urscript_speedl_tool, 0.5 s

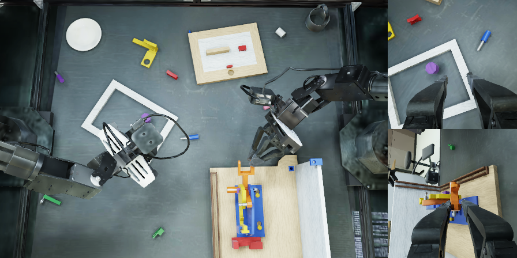R 133 736 81, -66 42 -62, -2 82 57, 13. L -108 765 134, 39 76 52, 65 17 -74, 26. Camera 857, 0 98 20, 100 0 0

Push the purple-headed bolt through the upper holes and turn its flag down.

speedl(in_tool([0.000, 0.000, 0.000, 0.00, 0.00, 0.00]), a=5) # right
rq_move(226) # right
speedl(in_tool([-0.074, -0.219, 0.033, 0.82, -0.40, -0.46]), a=5) # left
rq_move(140) # left
